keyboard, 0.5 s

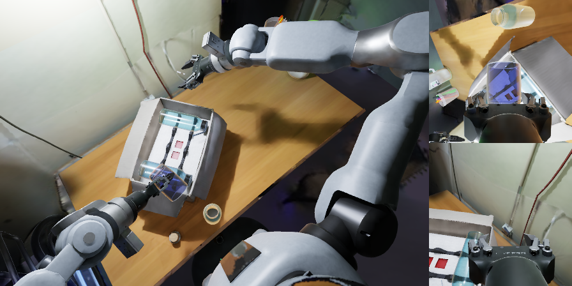R -120 640 525, -71 67 21, 15 -15 98, 72. L -152 681 163, 34 74 58, -73 60 -34, 69. Camera 963, 0 92 39, 100 0 0

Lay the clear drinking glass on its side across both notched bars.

R> x1 L> a5 f5 w45 k17 q12 l2 x41
